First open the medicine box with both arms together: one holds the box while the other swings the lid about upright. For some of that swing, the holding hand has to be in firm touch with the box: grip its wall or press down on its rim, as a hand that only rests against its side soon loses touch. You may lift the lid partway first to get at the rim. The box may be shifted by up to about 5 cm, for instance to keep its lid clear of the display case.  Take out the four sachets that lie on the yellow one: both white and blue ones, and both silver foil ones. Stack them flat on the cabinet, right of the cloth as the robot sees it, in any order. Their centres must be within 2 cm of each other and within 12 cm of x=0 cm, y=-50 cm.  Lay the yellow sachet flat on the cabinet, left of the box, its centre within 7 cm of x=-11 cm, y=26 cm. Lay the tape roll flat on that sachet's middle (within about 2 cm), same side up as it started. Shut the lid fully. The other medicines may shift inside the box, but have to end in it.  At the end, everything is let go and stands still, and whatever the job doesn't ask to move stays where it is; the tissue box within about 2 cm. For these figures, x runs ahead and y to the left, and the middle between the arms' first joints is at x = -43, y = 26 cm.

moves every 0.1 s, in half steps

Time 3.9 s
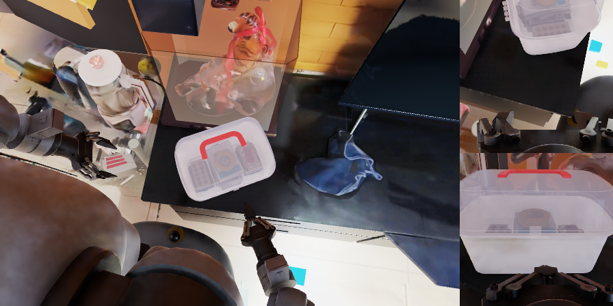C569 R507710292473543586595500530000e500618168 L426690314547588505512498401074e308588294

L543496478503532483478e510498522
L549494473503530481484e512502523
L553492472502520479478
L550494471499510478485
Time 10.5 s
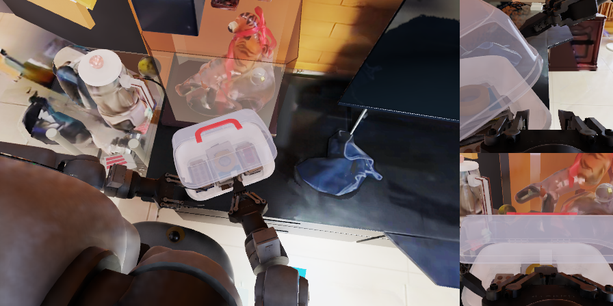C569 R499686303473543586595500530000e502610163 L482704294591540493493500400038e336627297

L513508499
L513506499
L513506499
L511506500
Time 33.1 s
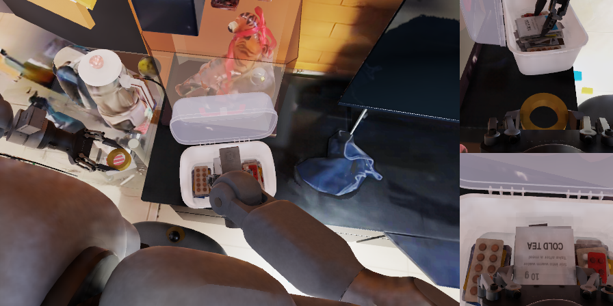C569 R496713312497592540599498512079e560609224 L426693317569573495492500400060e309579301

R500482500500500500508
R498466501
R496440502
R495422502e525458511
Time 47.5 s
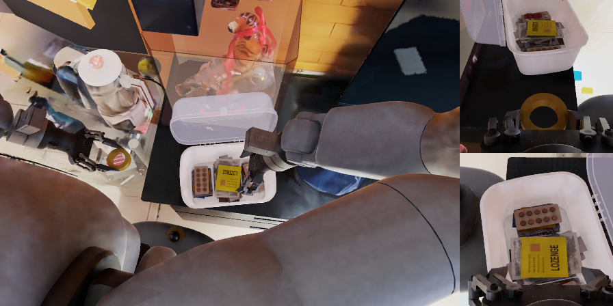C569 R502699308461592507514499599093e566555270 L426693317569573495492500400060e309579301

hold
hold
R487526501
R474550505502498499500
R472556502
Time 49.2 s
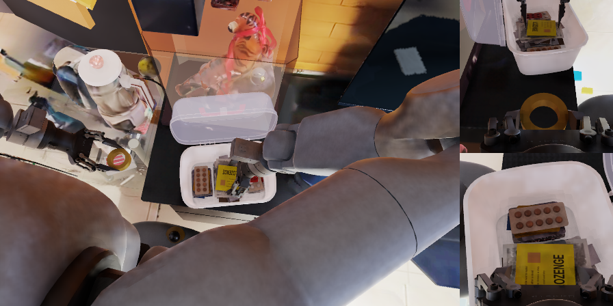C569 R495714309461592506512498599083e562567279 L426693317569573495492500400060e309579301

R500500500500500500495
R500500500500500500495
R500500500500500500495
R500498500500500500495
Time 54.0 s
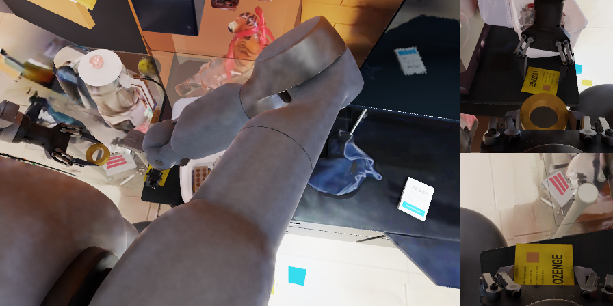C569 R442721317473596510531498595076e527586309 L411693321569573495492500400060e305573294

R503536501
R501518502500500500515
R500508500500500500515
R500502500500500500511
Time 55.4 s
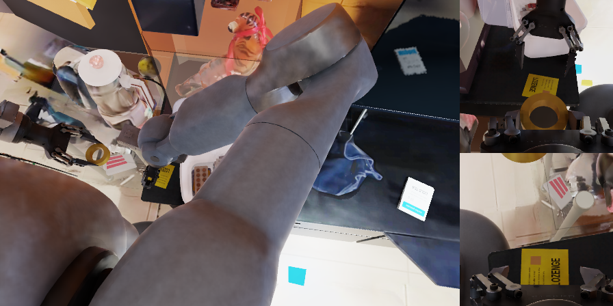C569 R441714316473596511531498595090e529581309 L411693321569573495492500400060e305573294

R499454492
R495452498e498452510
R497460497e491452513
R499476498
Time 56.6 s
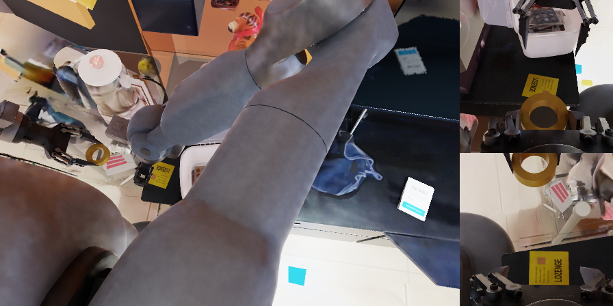C569 R441699313473596510531498595090e528567312 L411693321569573495492500400060e305573294

R500494500e492486506
Re492486506
hold
hold
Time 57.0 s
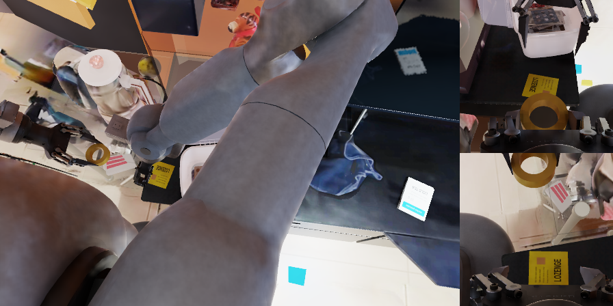C569 R441698314474596510531498595090e529564312 L411693321569573495492500400060e305573294

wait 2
R511474491502506504495
R523450483502510505495
R530438473503512507495
R527436472503512507495
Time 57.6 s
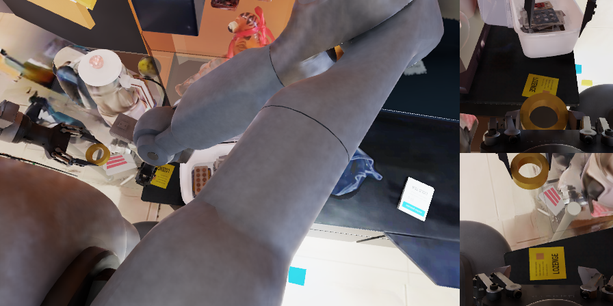C569 R446689311471594515538497592085e537559307 L411693321569573495492500400060e305574294

R525440469501512506495e546454462
R523438474501512508495e545452458 L514512498
R529436476503512507495 L531522497
R530440478503512507495 L541526493
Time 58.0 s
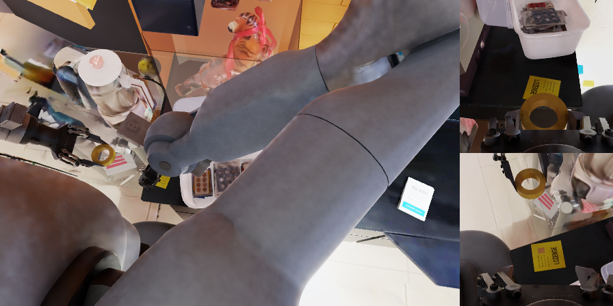C569 R451678307468593519546497589079e546551298 L414695321569573496492501400060e306575297

R527438488503514507495 L544534491
R529436500503516507495 L551540490499498503500
R527436506504516509495 L554540489
R526442519505516506495 L554538489
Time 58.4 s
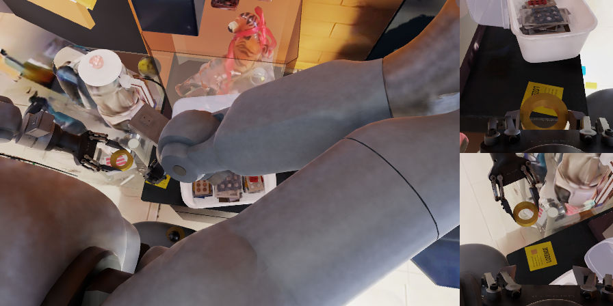C569 R457665306466590525556498583073e556543284 L425702320568573496493501400060e312582305

R524446533505518506495 L553540491
R523448540505518506495 L551540492499498503500
R521454547504518505495 L551540492e534552518
R520458555504518505495 L551538492e534554511
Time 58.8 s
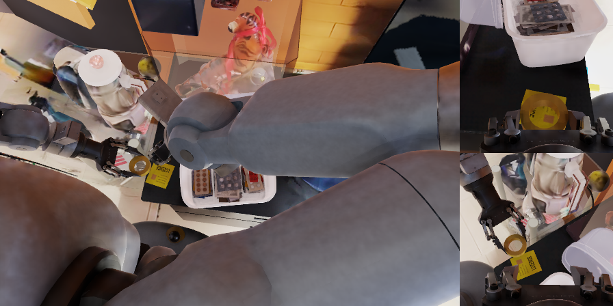C569 R462654315466588533568498574066e562539271 L437711318567574496494500400060e320593312

R520460559504516505495 L548538494
R521466565504516505495 L538534496
R519468571506516504495 L528532498
R520472568506514504495 L522532499499498503500
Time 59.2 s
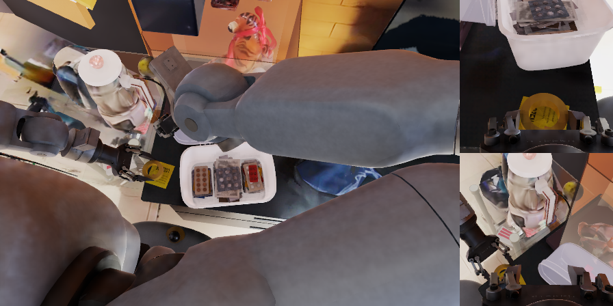C569 R466647327467586539575499566060e563537268 L444717318567574496494500400060e326600314

R517484571503510503495 L517526499
R512494576501506502495e484488527 L513522499
R510500577502504499495e481488535 L509522500
R511504574502502499495 L509520500
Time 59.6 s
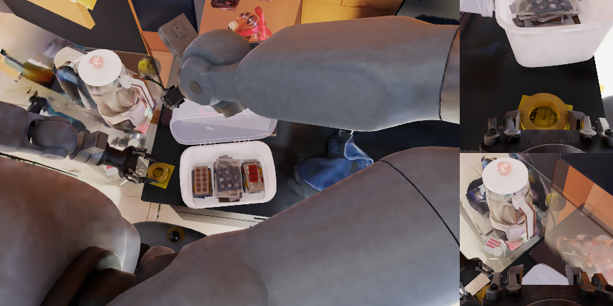C569 R468646341468585541578499563053e560535272 L446722318566575496494500400060e330604315

R509508573500502500495 L508520499
R508506547500502500495 L504512498
R504502518500500500495 L502504499
R500502500500500500495 L502500499499498498514
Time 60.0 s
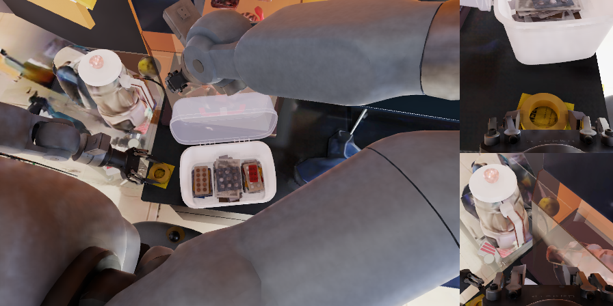C569 R469647348468585542578499562047e558534276 L447724318567575496494500400061e331605316

R500502500500500500495 L502498499499498498507
R500502500500500500495e491484504 L502500499500500500521
R500500500500500500495e489482505 L502498499500500500515
R502500499500500500495 L502498499500500500511
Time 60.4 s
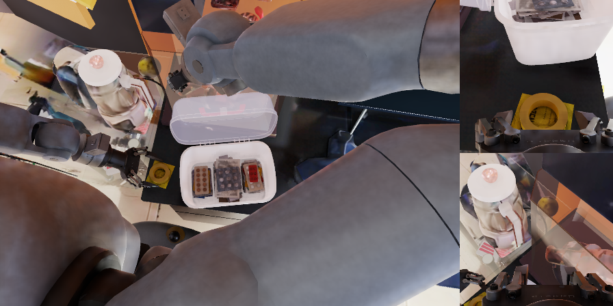C569 R469647349469585542578498562041e557533277 L447724317567574496495500400081e331605315

R500500500498500501495
R499500498498500501495 L495478498
R500500500500500500495 L488456499
R501500502500500500495 L491438491499506498494
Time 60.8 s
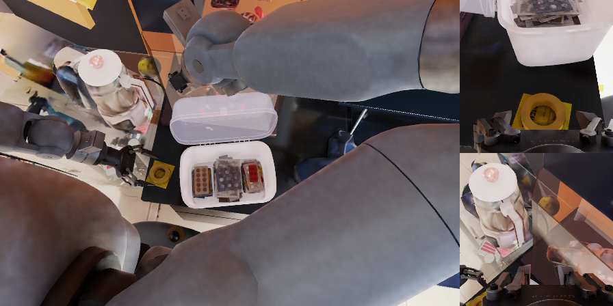C569 R469647348468585541578499562034e557533277 L444719317566575496494500400082e327602314

R501500502500500500495 L502428479500510496494e466470482
R501498502500500500495 L506448484500508496495e476484485
R501498502500500500495e493488503 L510452474498510495488
R501500502500500500495e493488503 L510444465498516495488
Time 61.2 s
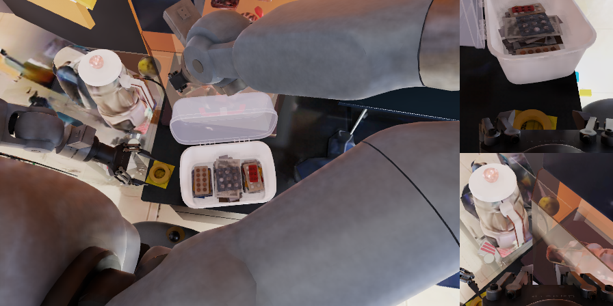C569 R469647348469585541578499562028e556532277 L445707313568573490486499401071e323597312

R500500500500500500495 L513440470499516494489
R500500500500500500495 L514442467500514496488
R501500502500500500495 L511446466498514496488
R501500502500500500495 L511450471498514495488
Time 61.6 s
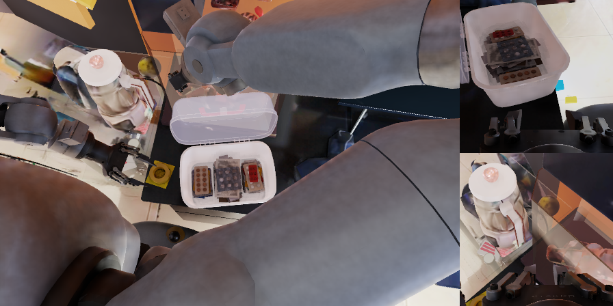C569 R469647348469585541578499562022e556531277 L447696307569570482476499403055e320592312

R501500502500500500495 L509460481500510496492
R500500500500500500495 L506478489
R500500500500500500495 L506482489499506498490
R500500500500500500495 L504480489499506498491
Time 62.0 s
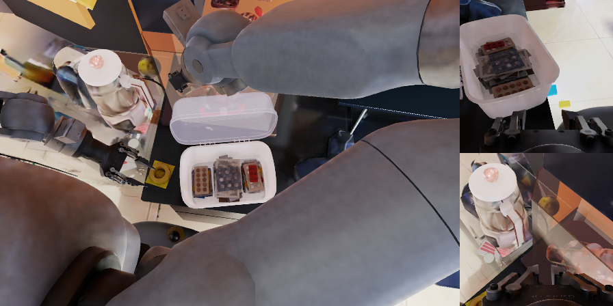C569 R469647348469585541578499562016e556531277 L448692304569569479472499404047e320590312

R501500502500500500495 L505480491499504498493e493500490
R501500502500500500495 L502484490499504498500e493502490
R500500500500500500495e495490502 L504486489
R500500500500500500495e495490502 L504486489500504500500
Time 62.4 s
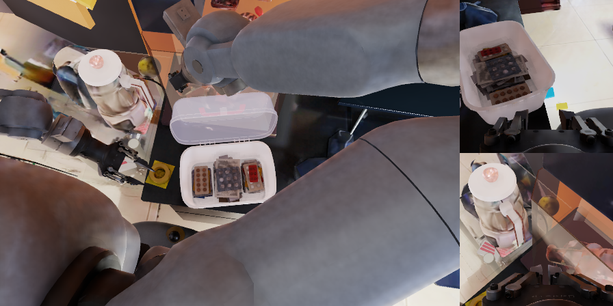C569 R469647348469585541578499562008e555530278 L448689303569569477469500405040e319590311

R500498500500500500495 L505484491499506498500
R500500500501500502495 L504484494
L503492497
L502496499
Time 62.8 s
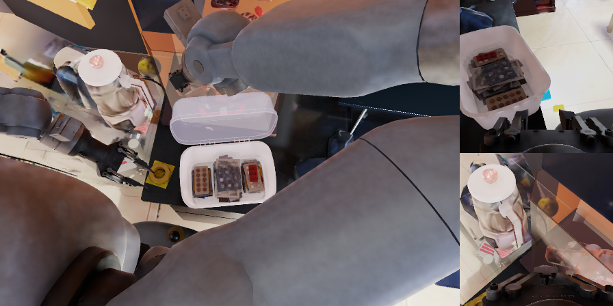C569 R469647348468585542578498562000e555530278 L448686301569568475467499406040e319590311

hold
R499500498500498500508
R500518504500498500490 L522514490498500490500
R501534513 L539528480493500479500
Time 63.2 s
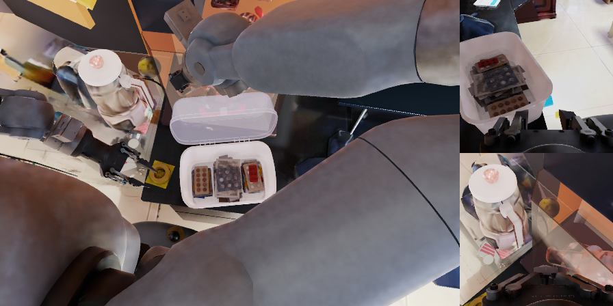C569 R469649349468585542578498563000e555531279 L452687300573563474466501406040e320592312

R502548510 L544546471489500476500
R501552508 L543554474489500476500
R502540504 L530542480493500484500
R503532503e503530512 L529542482494498487500
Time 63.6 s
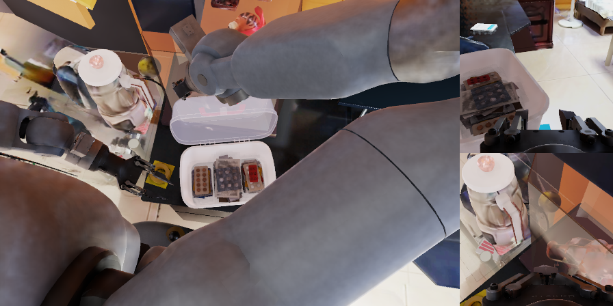C569 R469657350468585541578499563000e554536284 L460694296582549471466500406040e327603313

R504532505e505532511 L546540479493498484500
R503528501 L538536478494500487500
R502512504 L535532486498498495500e527546488
L540526486498498496500e527544488
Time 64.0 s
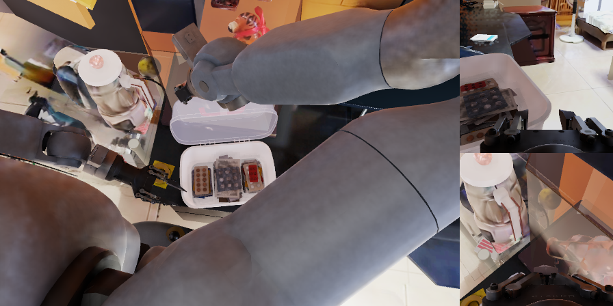C569 R469661350468585541578499563000e554540285 L469700292586542470467500406040e334612313

L530516484
L525514491
L527514492
L529510487
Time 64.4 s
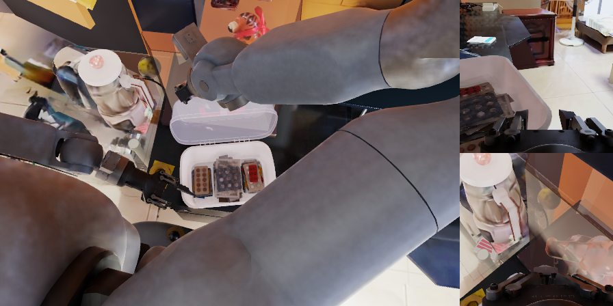C569 R469661350468585541578499563000e554540285 L475703289586540469467500406040e338617312

L515508493
L512508497
L515508495
L516506493
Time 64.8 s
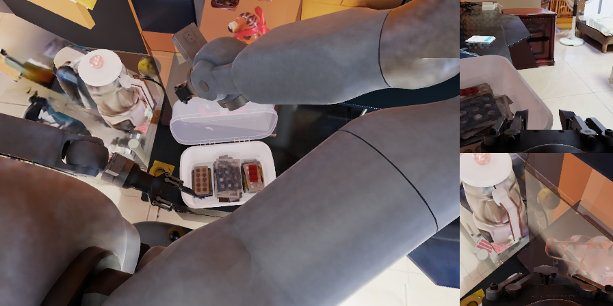C569 R469661350468585542578499563000e554540285 L478704288586541469467500406040e341619312

L513506494
L513506494
L515506493
L511504495
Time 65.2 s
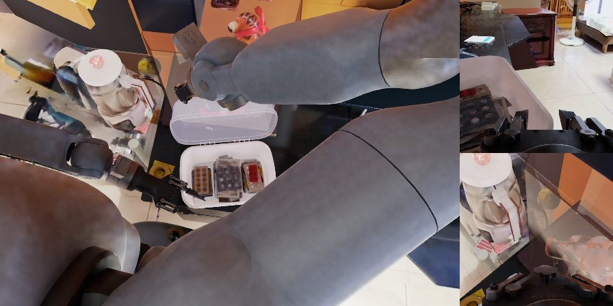C569 R469661350468585542578499563000e554540285 L480705287586541469467500406040e343620313

L504504498500500500461
L500502500500500500461
L502502499500500500474
L502502499500498500486
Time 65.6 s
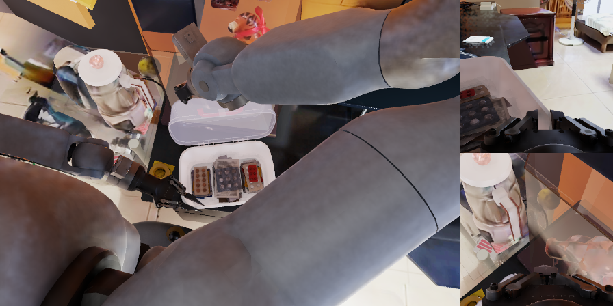C569 R469661350468585542578499563000e554540285 L480705287586541469466500406016e343620313

L500502500500498500486
L500502500498500501486
hold
hold
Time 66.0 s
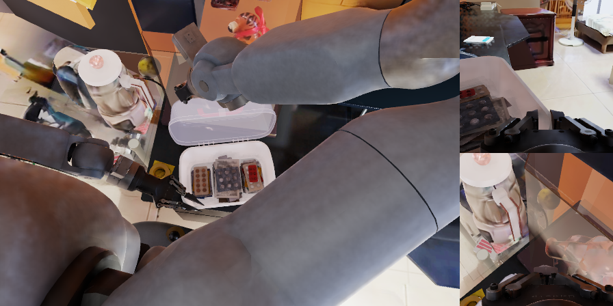C569 R469661350468585542578499563000e554540285 L480705287586540469466500406016e343620313

hold
hold
R500508471
R501516443497498499500
R500520417496488500500
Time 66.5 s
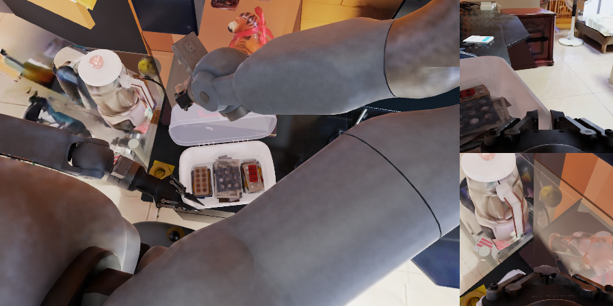C569 R469662347468585543578498563000e555540284 L480705287586540469466500406016e343621313

R503518413496480502500e533514457
R502512442496488502500e526514466
R501514449496482502500
R503520437498470501500
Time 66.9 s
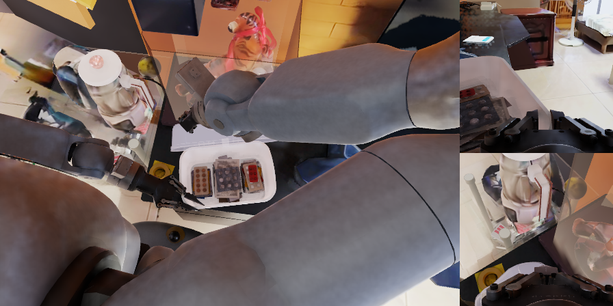C569 R470665334462585537568498573000e560542278 L480705287586540469466499406016e343621313

R509522443497476499500 L500500500500500500514
R503516459498482501500 L500500500500500500513
R500508471498488501500e510508484 L498500501500500500522
R504506479498492501500e510508484 L498496501500500500515
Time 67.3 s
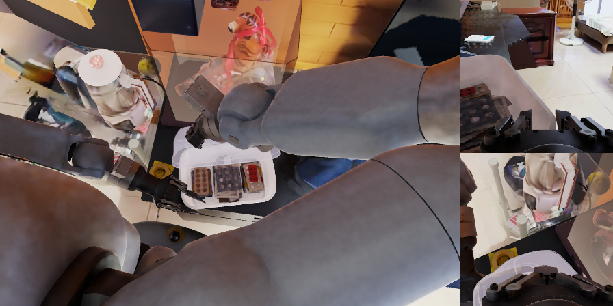C569 R471669326458586531557498582000e561542275 L480705287586541469466499406030e343621313

R500504480499492503500 L471488509500500500509
R502506479498492501500 L446478518
R502506479500492500500 L436474524
R500506480500490500500 L439468521
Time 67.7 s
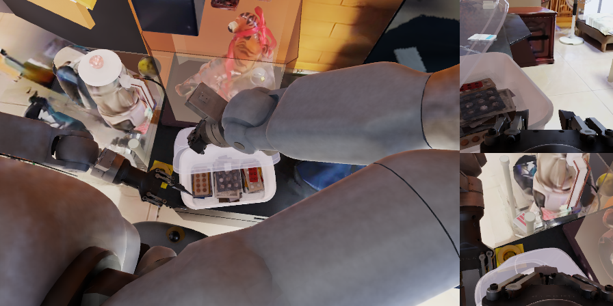C569 R471670323456585528551498586000e562543273 L471703291586541469467499406039e336615312

R501506478498492501500 L441470520
R502510475 L444468521503500503500e448460482
R505514472 L443466519503500507500e446456478
R502516466 L447462519503500507500
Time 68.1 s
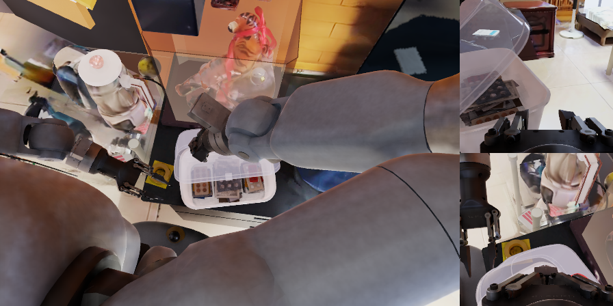C569 R472672318455585527548498588000e563543272 L458698296584545470467499406039e326606309

R500518465 L449460519505500511506
R499520468 L449456523506500513506
R500520467e511522486 L450452520506500513500
R501522469e511524486 L452454520506500513505
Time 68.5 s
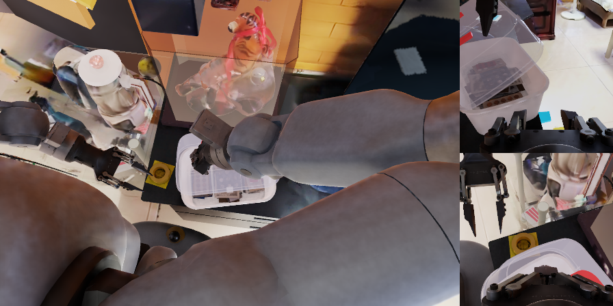C569 R473677312455585526548498588000e564547271 L444690301579556473468499405045e316593305

R500522471 L452454520506500513500
R499522474 L452456520506500513500
R499524474 L454452519508500512506
R501524478 L462452517507500510506e470460463
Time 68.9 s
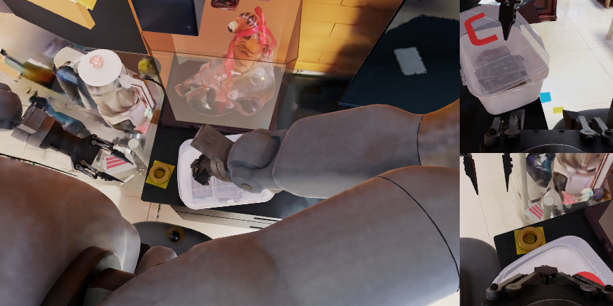C569 R473681308455585526548499588000e565551271 L434682306572565476468500405051e309583300

R501520482 L469458514503500507500
R502516486 L475468507502500505500
R502510490 L486480502
R501508493 L496476502502502499508
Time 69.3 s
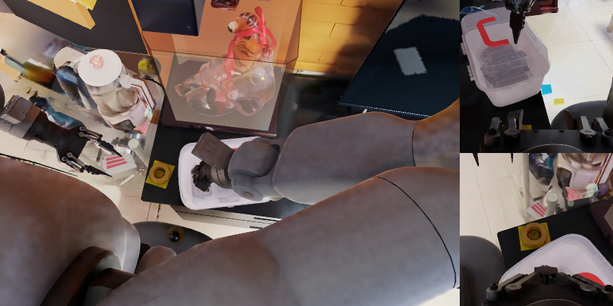C569 R473684305455585526548499588000e565553271 L429677308570568477469500405054e306579295

R502508495 L497476499500502500508
R502508495 L499476503500500500506
R502506495 L500478500
R500506496 L498480501
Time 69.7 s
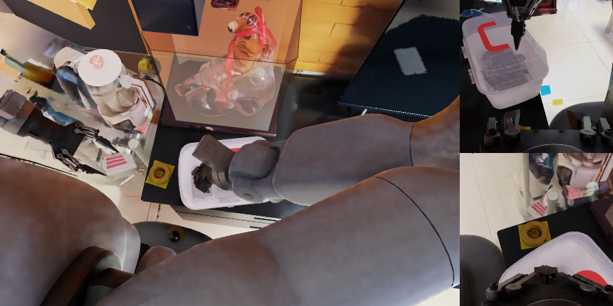C569 R473685305455585526548499588000e565554271 L428673308570568476468499405062e305576294

R500506496 L498482501
R500506496e504508494 L500482500
R500504496e505508491 L499482498503500501500
R501502497 L499488498
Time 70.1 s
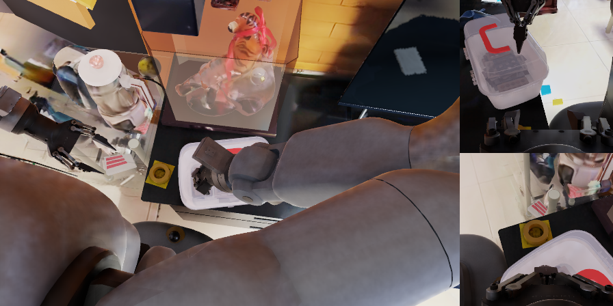C569 R473686304455585526548499588000e566555271 L427671308569568477469499405062e304575292

L502492499
L503496501
L502496499
hold
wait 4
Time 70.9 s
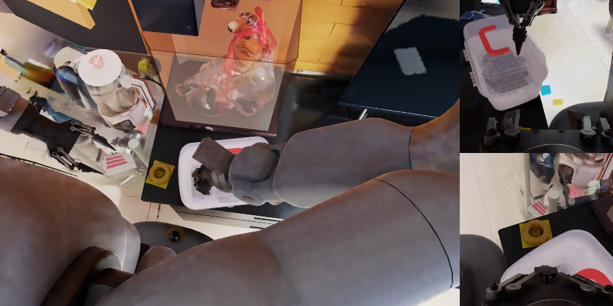C569 R473686304455585526548499588000e566555271 L428670308569568477468500405062e304575292

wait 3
R500504500
R500506500
R500508500
R498506501
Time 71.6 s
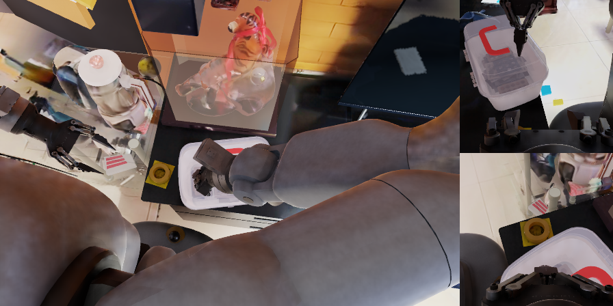C569 R473687304455585525548499588000e566556271 L428670308569568477468500405062e304574292

R499506503
R499504503
R499504503
R501506502
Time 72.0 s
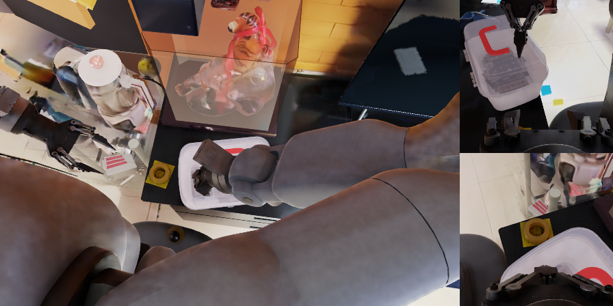C569 R473688304454585526548499588000e565556272 L428670308569568477468500405062e304574292

R503508501
R500500500
R500500500
hold
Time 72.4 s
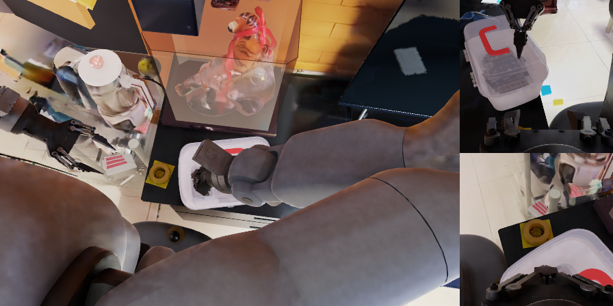C569 R472688304454585526548499588000e565556272 L428670308569568477468500405062e304574292

hold
R506482499
R510460498
R522432495501500502526
